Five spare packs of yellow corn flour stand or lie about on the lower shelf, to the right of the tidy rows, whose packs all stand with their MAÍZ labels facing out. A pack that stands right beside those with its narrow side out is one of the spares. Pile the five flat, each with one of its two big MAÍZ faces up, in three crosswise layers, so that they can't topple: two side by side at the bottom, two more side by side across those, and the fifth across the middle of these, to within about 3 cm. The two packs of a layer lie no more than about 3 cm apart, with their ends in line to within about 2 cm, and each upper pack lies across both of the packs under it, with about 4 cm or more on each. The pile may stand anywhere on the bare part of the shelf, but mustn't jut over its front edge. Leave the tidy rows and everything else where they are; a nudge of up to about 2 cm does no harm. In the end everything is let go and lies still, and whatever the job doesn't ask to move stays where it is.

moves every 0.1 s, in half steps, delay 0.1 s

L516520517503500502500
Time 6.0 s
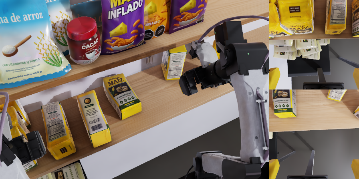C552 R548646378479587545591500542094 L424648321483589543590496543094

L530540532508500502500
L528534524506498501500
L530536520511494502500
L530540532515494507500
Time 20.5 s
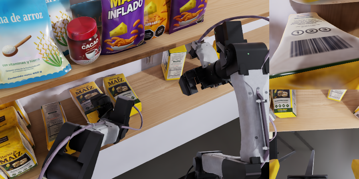C552 R548646378479587545591500542094 L464706392452552570527585455094

L548530452492518490500
L541520455494514491500
L534514455495512492500
L533512452495510492500
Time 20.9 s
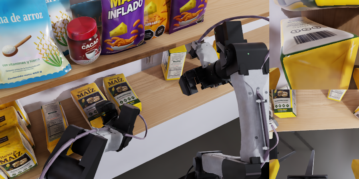C552 R548646378479587545591500542094 L469708387455553572526585453094

L527532456488512493500
L523554451481512496500
L523556451479514496500
L527552448480516495500
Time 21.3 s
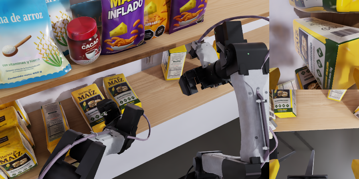C552 R548646378479587545591500542094 L471704385454550574527587458094

L527548451481516496500
L526548450481514496500
L526552450480514495500
L520554456480514495500
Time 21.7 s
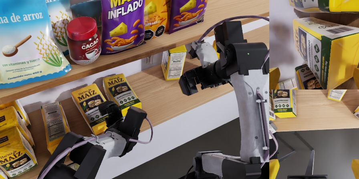C552 R548646378479587545591500542094 L473703383454549574527587459094

L517552461480514495500
L515554464479514496500
L516554465479516496500
L516554465480516495500
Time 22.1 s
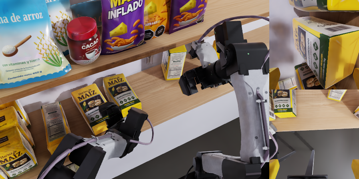C552 R548646378479587545591500542094 L473703382454549574527587459094

L516554465479516496500
L518548474483514494500
L518534485488512493500
L514522492491510495500
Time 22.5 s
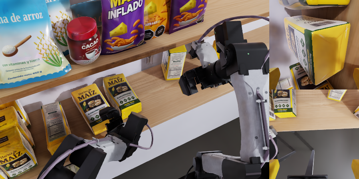C552 R548646378479587545591500542094 L473707378456553572526585453094

L509514496493506496500
L507508500497504498500
L504504500
hold
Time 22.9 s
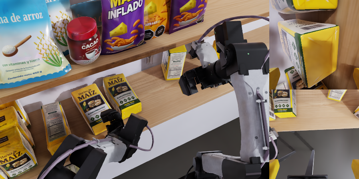C552 R548646378479587545591500542094 L475709377460557572526582450094

hold
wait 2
L496482476500494493500
L491466453500488484500
L495462462506488483500
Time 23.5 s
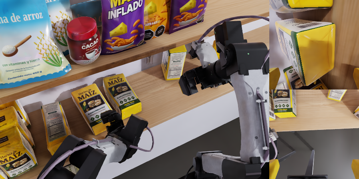C552 R548646378479587545591500542094 L474709374459559570526581447094

R512516519507506500500 L485452467512480472500
R522534537514512499500 L469456458507476469500
R523534532512512500500 L471462464507478469500
R527538533513512501500 L471458471511476467500
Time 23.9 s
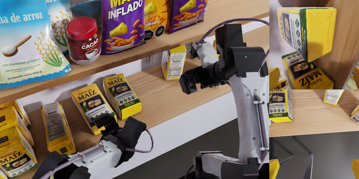C552 R549650382481585550592498538094 L472702367460562568538578450094

R532540543519514500500 L462466470505474468500
R532546543519514500500 L457466467504474470500
R532552543518514501500 L458458470508474467500
R535552547518514501500 L458456470506474466500
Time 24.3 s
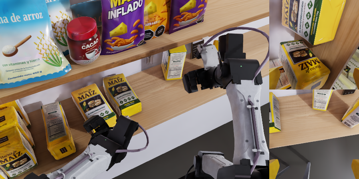C552 R555657391486579560596495529094 L467696361462566565553573457094

R534552544518514501500 L459456471506474466500
R531552545517514503500 L460452473506474466500
R534552544517516503500 L462444477509472466500
R535550542516518505500 L465436481512474465500
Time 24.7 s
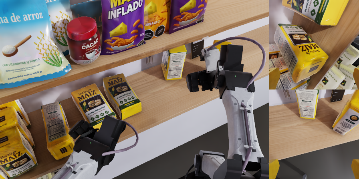C552 R561666400492571570598491520094 L459691353463572558567564463094

R535554542515520507500 L464430483512474465500
R539556544516522508500 L461432479512474465500
R540560543515522507500 L465434481511474467500
R543564540515524507500 L463432475511474467500
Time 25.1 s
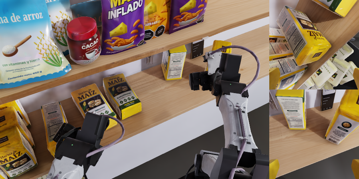C552 R566674409498560580599491510094 L452683347466576554580554474094

R547564542517528506500 L461428472511472467500
R541556532513526506500 L467434478511476470500
R543556529512528507500 L467434478511474470500
R546550532517530506500 L464434471510472468500
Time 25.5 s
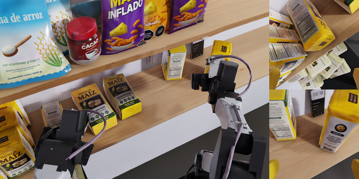C552 R572683417505550587600492499094 L445675341469580551590543488094

R541546525513528506500 L470440477509476473500
R540554522512530507500 L470434477512476472500
R543548529519532507500 L467434470510474468500
R536542522515526507500 L474442477510478476500
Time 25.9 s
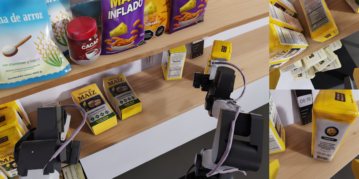C552 R577688424516537591599494485094 L438668335472584546595530503094

R537552525508526507500 L476440478511478474500
R537540536513524506500 L471440471508476472500
R529532529510520503500 L476448481509480477500
R517520515502514504500 L481448486511484481500
